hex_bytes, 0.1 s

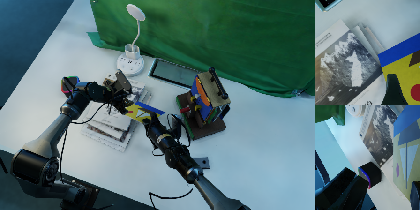R -41 860 327, -46 54 70, 6 81 -58, 4. L -116 838 412, 47 83 29, 51 1 -86, 36. Camera 1020, 0 91 42, 100 0 0

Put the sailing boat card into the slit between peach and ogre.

8028197AE79A7D783EFFF8138B37C07FD7FD883A2C
